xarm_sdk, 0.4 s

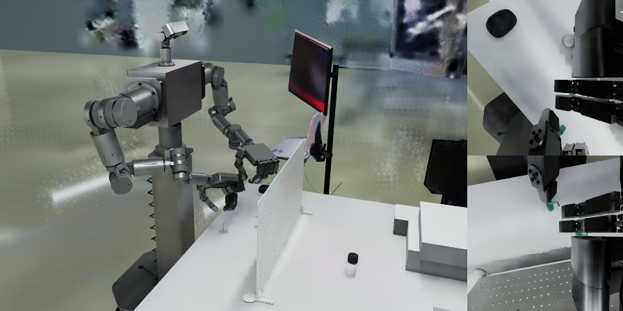R 240 -8 113, 27 -36 -89, -88 -47 -7, 34, tips -108 -50 144, -115 -84 143, -93 -102 144, -51 -80 43, -35 -101 42. L 297 203 171, -29 0 -96, 96 4 -29, 21, tips -108 63 136, -102 80 134, -81 99 137, -46 83 42, -29 104 40. Camera 898 -1679 1015, -32 88 -34, 94 34 0
right.set_servo_cartesian([240.5, -8.4, 113.1, -175.5, -26.1, -63.7])
right.set_gripper_position(181)
right.move_thumb(-108.0, -49.5, 143.6)
right.move_index(-114.8, -83.9, 142.5)
right.move_middle(-92.8, -102.5, 143.5)
right.move_ring(-50.8, -79.6, 42.6)
right.move_little(-34.6, -101.2, 42.0)
left.set_servo_cartesian([297.1, 202.5, 170.6, -163.3, -0.6, 92.4])
left.set_gripper_position(107)
left.move_thumb(-108.4, 62.8, 136.1)
left.move_index(-102.0, 80.5, 134.5)
left.move_middle(-81.0, 99.4, 137.0)
left.move_ring(-46.3, 83.3, 41.6)
left.move_little(-28.7, 103.7, 39.8)

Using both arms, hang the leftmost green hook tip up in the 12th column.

right.set_servo_cartesian([241.7, 3.6, 95.4, -175.5, -26.7, -63.4])
right.set_gripper_position(172)
right.move_thumb(-108.0, -49.6, 143.5)
right.move_index(-114.6, -83.7, 142.4)
right.move_middle(-92.7, -102.4, 143.4)
right.move_ring(-51.2, -79.8, 41.9)
right.move_little(-34.8, -101.3, 41.4)
left.set_servo_cartesian([297.2, 202.4, 170.7, -163.3, -0.6, 92.4])
left.set_gripper_position(94)
left.move_thumb(-108.5, 62.7, 136.1)
left.move_middle(-81.2, 99.6, 137.1)
left.move_ring(-46.5, 83.5, 41.1)
left.move_little(-28.7, 103.8, 40.1)
